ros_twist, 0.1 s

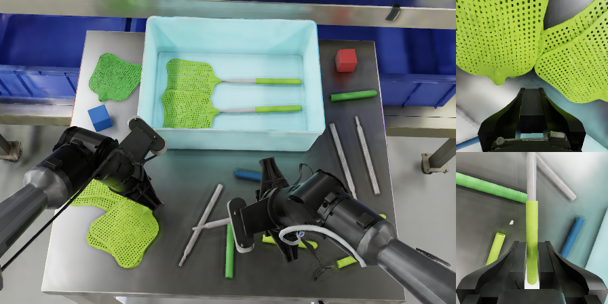R 261 -73 58, 23 19 -95, 93 25 27, 12. L 317 147 20, 17 -15 -97, 67 74 0, 0. Camera 16 9 842, 41 -2 -91, 2 -100 3

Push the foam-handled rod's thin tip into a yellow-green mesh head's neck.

right_twist: {linear: {x: 0.000, y: 0.000, z: 0.000}, angular: {x: 0.00, y: 0.00, z: 0.00}}
right_gripper: {position: 0.000}
left_twist: {linear: {x: -0.090, y: -0.045, z: -0.007}, angular: {x: 0.03, y: 0.05, z: -0.37}}
left_gripper: {position: 0.000}
